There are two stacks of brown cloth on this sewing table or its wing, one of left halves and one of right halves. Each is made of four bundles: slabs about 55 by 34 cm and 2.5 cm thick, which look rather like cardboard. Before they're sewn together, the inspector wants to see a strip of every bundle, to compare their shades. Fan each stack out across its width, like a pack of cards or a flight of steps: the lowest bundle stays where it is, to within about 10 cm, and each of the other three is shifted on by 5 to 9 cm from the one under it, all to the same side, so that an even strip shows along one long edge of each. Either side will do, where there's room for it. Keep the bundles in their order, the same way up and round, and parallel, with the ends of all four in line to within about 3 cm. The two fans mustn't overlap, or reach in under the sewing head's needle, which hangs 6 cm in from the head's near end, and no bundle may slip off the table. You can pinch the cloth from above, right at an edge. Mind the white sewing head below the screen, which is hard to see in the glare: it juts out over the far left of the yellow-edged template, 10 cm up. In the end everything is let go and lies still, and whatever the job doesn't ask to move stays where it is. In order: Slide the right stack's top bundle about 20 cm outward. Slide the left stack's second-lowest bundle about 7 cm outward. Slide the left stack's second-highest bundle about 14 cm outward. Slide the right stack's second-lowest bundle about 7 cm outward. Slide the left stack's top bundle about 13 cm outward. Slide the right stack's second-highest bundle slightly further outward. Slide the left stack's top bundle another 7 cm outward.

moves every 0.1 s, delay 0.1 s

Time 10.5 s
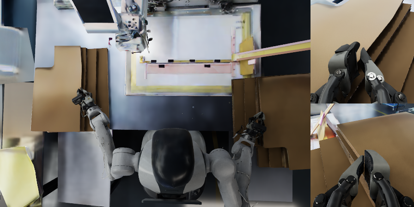C585 R626829246541499591591496459000e583796118 L348824282439512578579509560000e409832154

R531500500 L468500497
R524500500 L476500498
R517500501 L481500498
R509500501 L490500499
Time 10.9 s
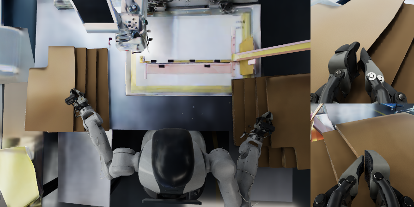C585 R636829246542499591591495458000e584799120 L338824281439512578579509560000e406831156

R504500500 L495500498
L498500499
L498500499
L498500499
